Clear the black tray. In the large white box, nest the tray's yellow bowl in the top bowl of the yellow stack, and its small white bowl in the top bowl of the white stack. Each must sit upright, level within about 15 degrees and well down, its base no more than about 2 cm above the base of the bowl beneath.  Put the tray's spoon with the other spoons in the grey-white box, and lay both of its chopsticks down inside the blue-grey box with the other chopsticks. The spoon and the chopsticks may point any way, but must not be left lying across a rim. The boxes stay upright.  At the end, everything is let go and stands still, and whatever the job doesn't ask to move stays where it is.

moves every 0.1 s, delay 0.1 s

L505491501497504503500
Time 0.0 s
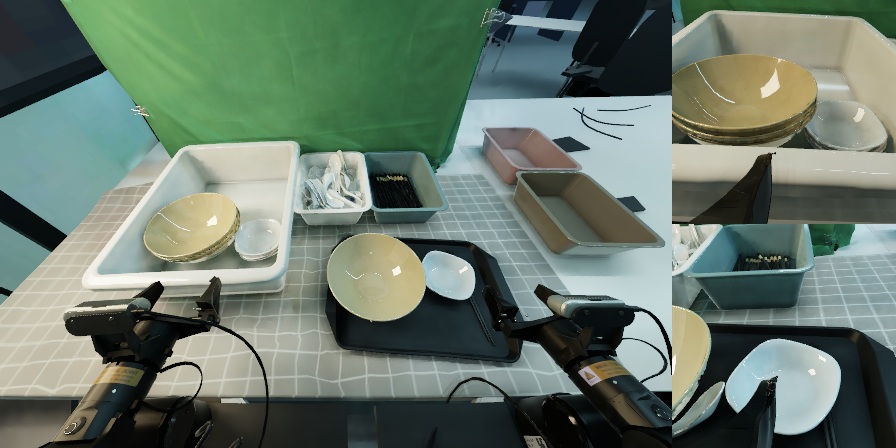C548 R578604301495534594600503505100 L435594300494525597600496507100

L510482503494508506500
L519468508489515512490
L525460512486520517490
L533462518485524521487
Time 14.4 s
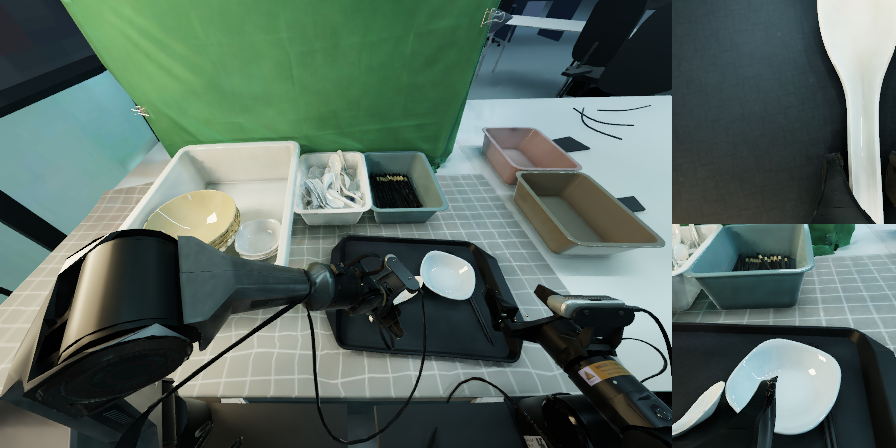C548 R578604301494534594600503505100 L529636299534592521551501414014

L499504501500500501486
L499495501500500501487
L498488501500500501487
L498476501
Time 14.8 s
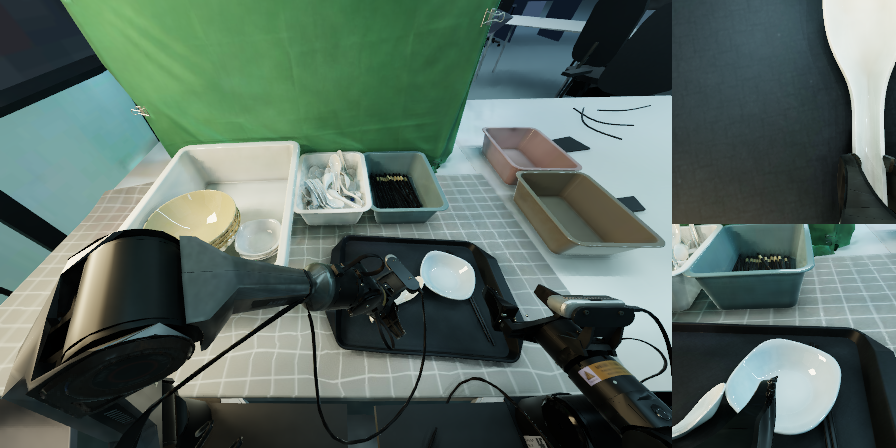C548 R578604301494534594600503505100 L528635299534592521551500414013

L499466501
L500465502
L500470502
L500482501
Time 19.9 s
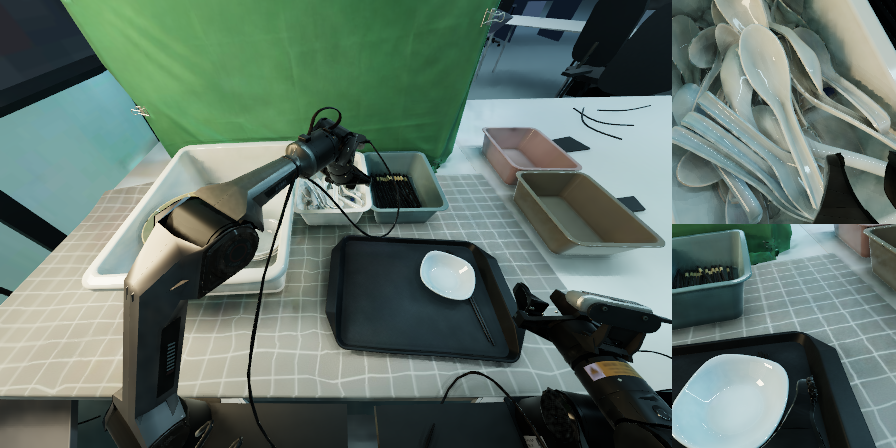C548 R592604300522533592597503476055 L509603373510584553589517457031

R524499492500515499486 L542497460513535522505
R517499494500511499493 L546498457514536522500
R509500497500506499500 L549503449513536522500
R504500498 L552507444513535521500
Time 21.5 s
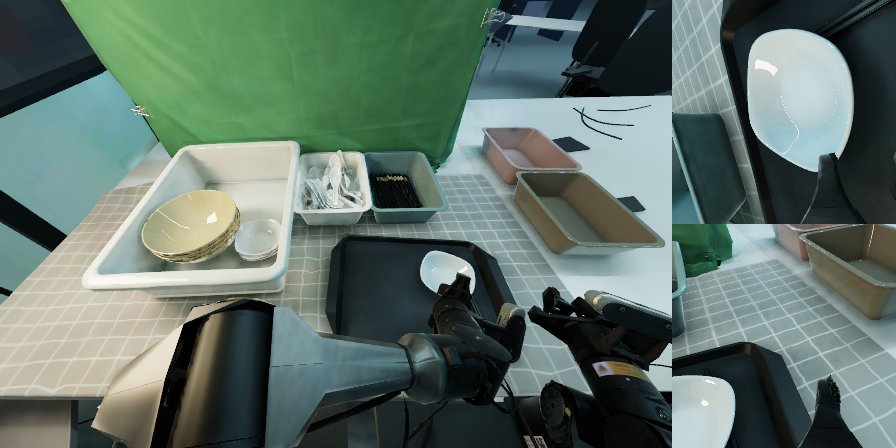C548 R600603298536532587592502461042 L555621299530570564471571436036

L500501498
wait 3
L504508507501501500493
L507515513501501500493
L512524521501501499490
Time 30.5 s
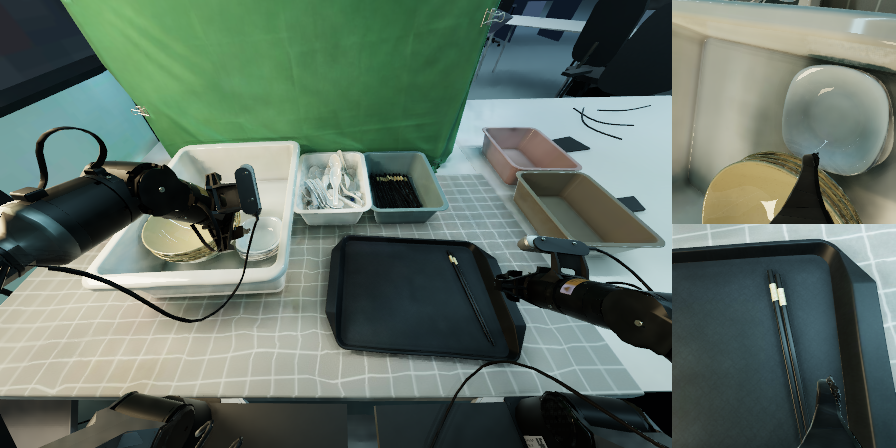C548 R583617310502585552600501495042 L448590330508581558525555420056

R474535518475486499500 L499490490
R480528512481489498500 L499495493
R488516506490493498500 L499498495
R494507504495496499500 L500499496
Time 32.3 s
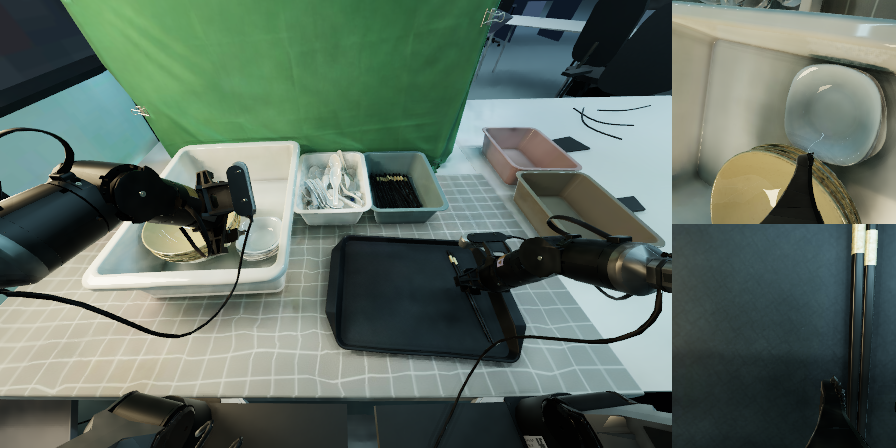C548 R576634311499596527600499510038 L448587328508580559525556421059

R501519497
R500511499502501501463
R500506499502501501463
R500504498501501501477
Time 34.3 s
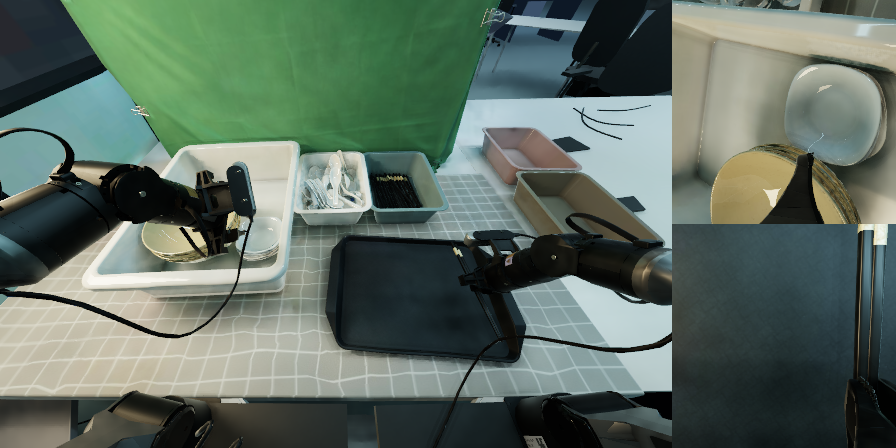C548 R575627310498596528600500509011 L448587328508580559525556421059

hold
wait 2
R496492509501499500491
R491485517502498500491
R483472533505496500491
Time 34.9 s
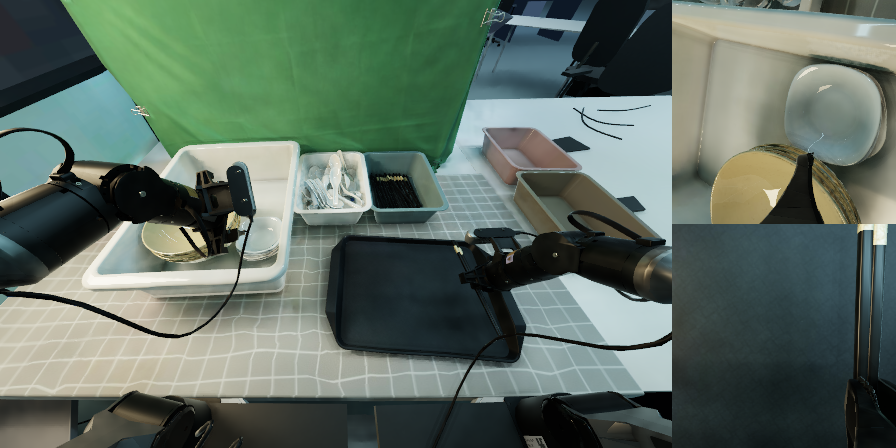C548 R575624313498595530600499509011 L448587328508580559525556421059

R476464544506494501491
R471460555506494501491
R469459560505494501491
R470465564504495501491
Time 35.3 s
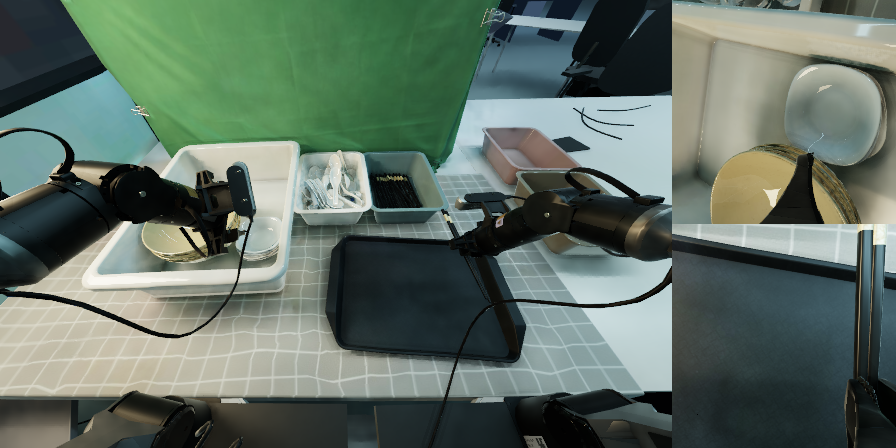C548 R567609331495592538599500515011 L448587328508580559525556421059

R472470568504495501491
R474479572504495501491
R475485575504496500491
R475492577504495500491
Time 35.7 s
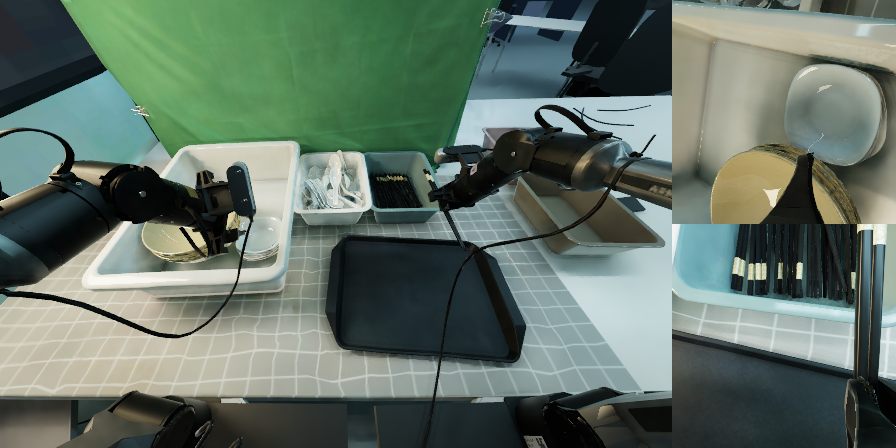C548 R559599356492589544598500518011 L448587328508580559525556421059

R474496577504495501491
R474502576504494501491
R473507575505494501491
R474519565504494501491
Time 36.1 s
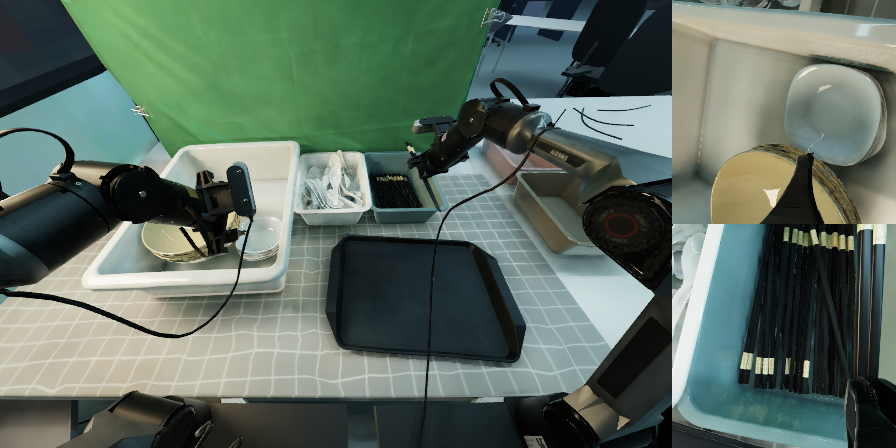C548 R552598384490586550597498523011 L448587328508580559525556421059

R476530555502494501491
R481552537498495500491
R485568523495496500491
R489572511493498500491
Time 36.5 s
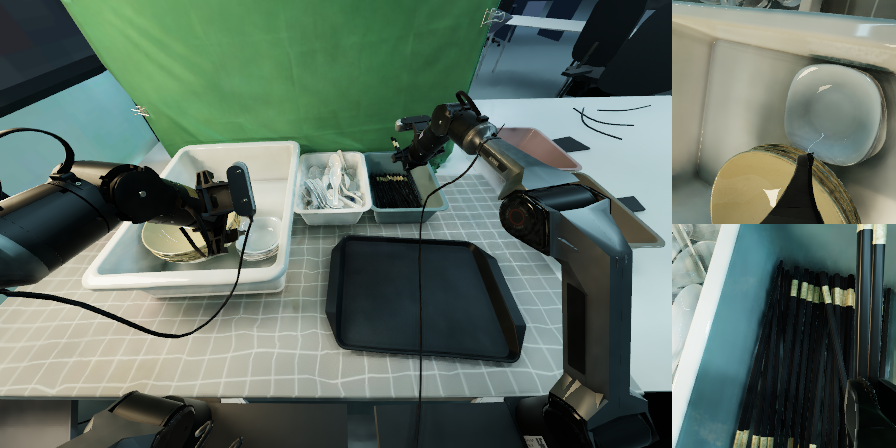C548 R548611398489586549596497526011 L448587328508580559525556421059

R490566508494498500491
R491548506496498500491
R491534505
R491518504500498501517
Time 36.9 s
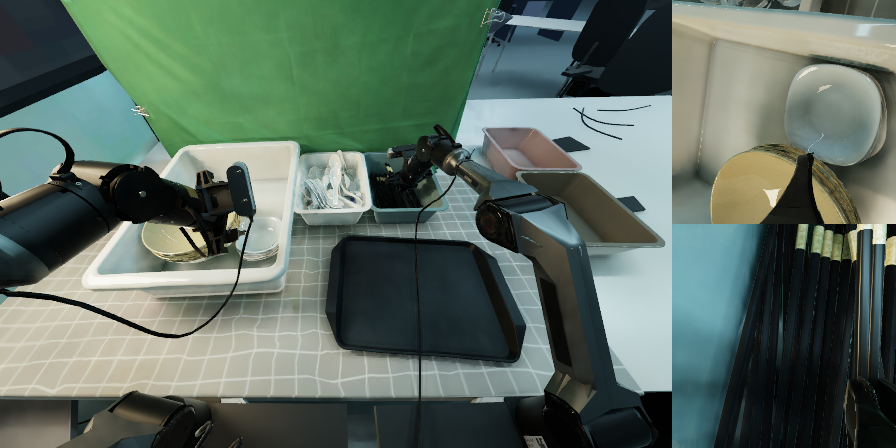C548 R548630398491590542596498527011 L448587328508580559525556421059

R491508504502499502517
R491504502501499502513
R491504502
R491505501
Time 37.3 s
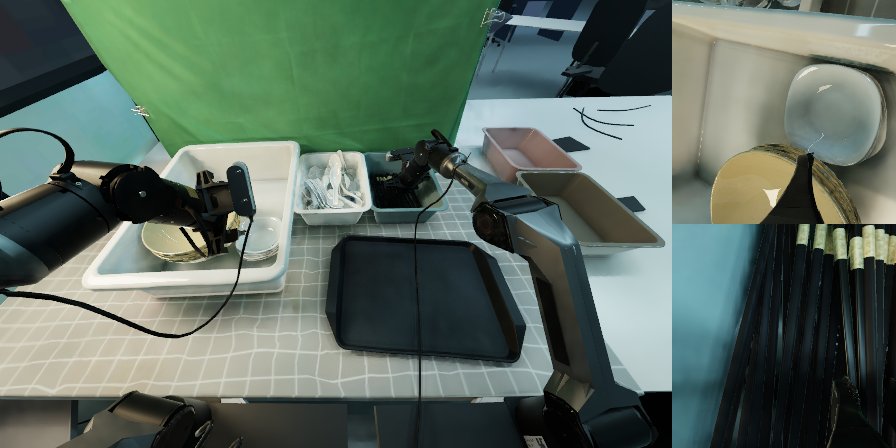C548 R548631399491590543596497527026 L448587328508580559525556421059

R491505501
R493505500
R495503500
R498501501
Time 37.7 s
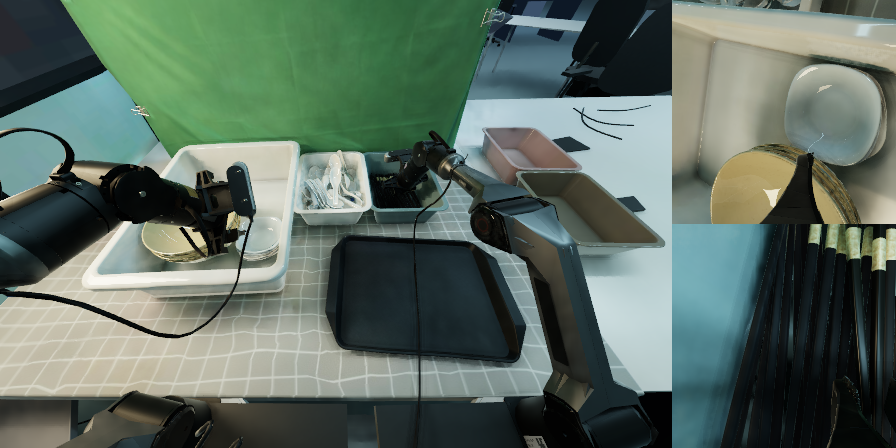C548 R546632399489590543596499527026 L448587328508580559525556421059

hold
hold
hold
hold
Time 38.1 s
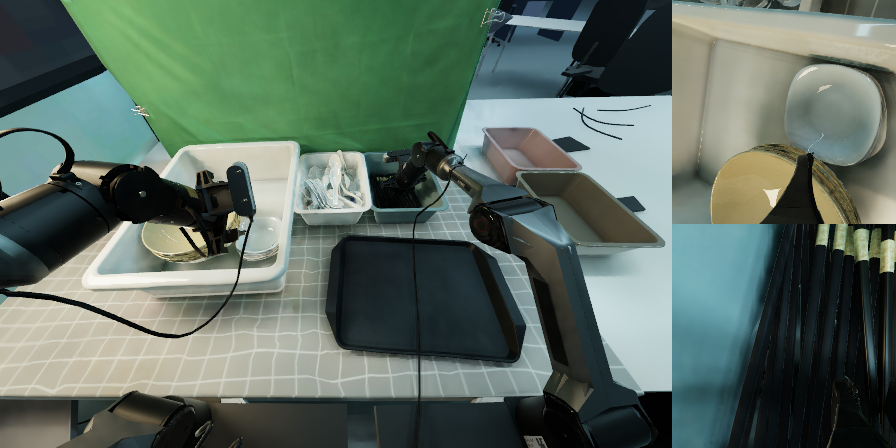C548 R545632399489590543596499528026 L448587328508580559525556421059

R501491498
R501482496
R501465489501501500505
R501449482501503500505
R502440470503509500517
R502441461504514501515
R503450459505516500520
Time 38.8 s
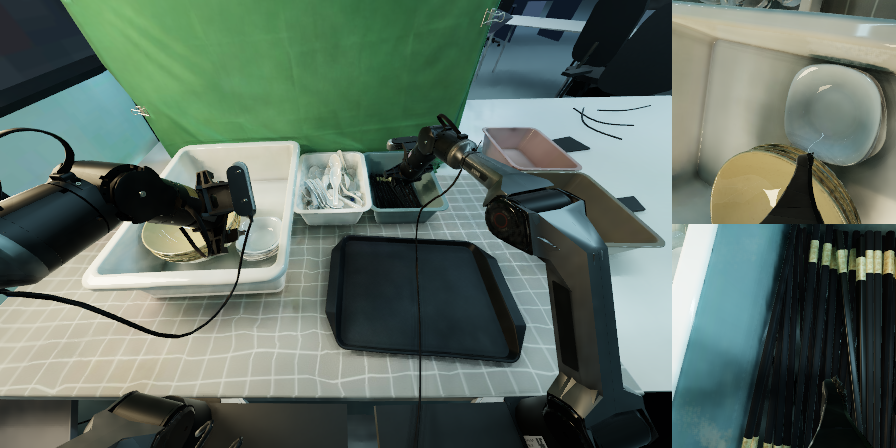C548 R545615392491588546598500521043 L448587328508580559525556421059

R504456464506516500513
R505466473506513500512
R505475480504510500506
R504485488503506499500
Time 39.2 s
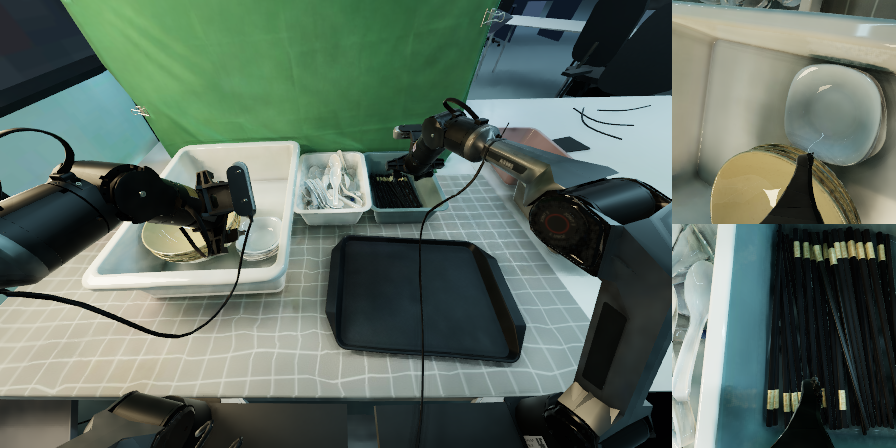C548 R544603383497586552600500506060 L448587328508580559525556421059

R505492494501503499500
R505496497
R504497497
R504497497
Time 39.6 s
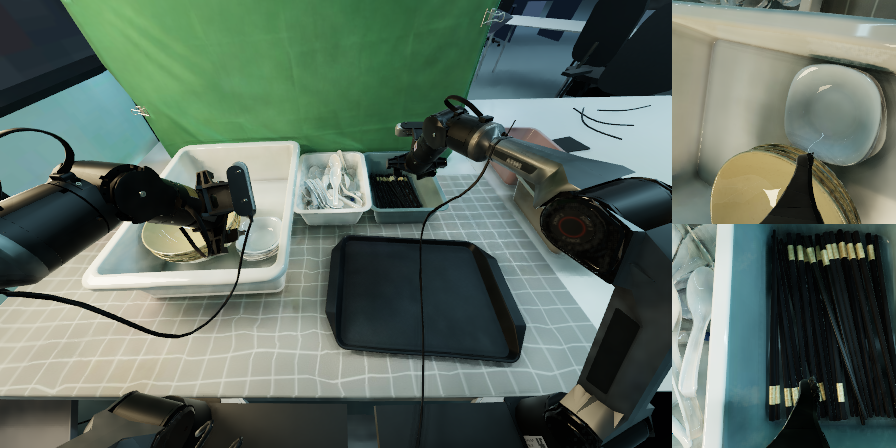C548 R544602382498585552600500504060 L448587328508580559525556421059

R504497498
R503497498
R503498499
R502499499
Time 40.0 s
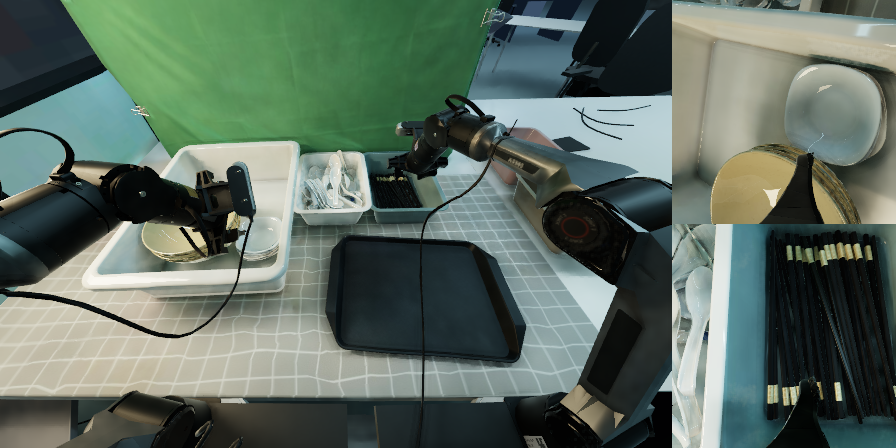C548 R545601382499585553600499504060 L448587328508580559525556421059

hold
hold
hold
hold
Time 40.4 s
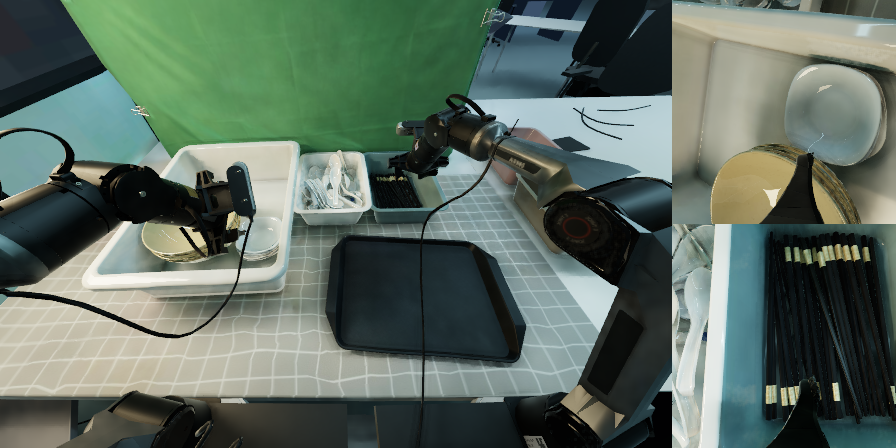C548 R545601382499585553600499504060 L448587328508580559525556421059

hold
hold
hold
hold
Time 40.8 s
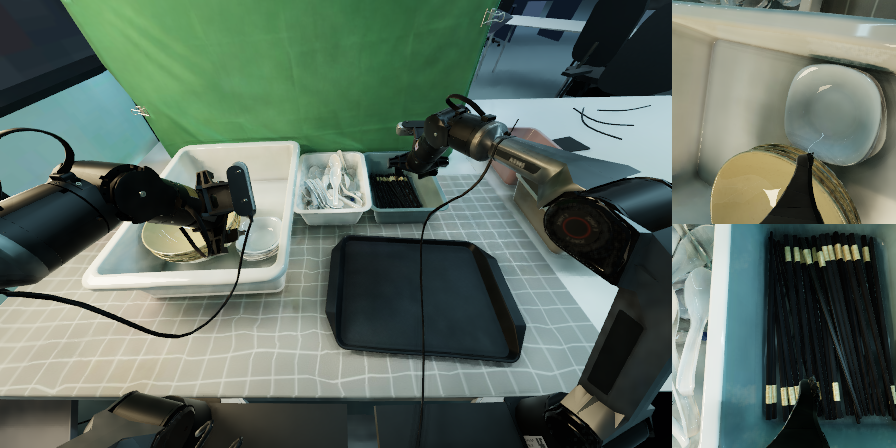C548 R545601382499585553600499504060 L448587328508580559525556421059

hold
hold
hold
hold
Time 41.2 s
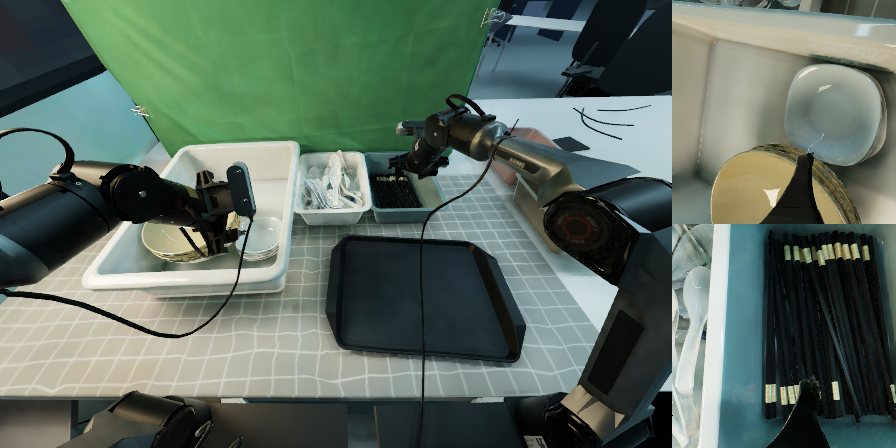C548 R545601381499585553600499504060 L448587328508580559525556421059

done
